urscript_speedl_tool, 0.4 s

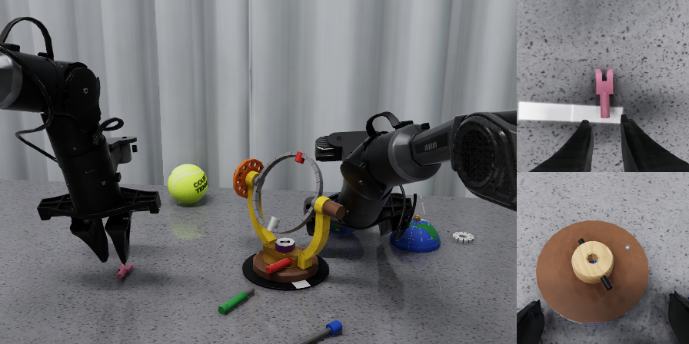R 135 367 837, 0 69 73, 100 -4 4, 87. L -183 346 716, 11 96 25, 99 -9 -7, 19. Camera 391, 0 32 95, 100 0 0

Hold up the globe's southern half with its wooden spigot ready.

speedl(in_tool([-0.002, 0.001, 0.006, -0.01, 0.00, 0.00]), a=5) # right
rq_move(30) # right
speedl(in_tool([0.000, 0.000, 0.000, 0.00, 0.00, 0.00]), a=5) # left
rq_move(205) # left
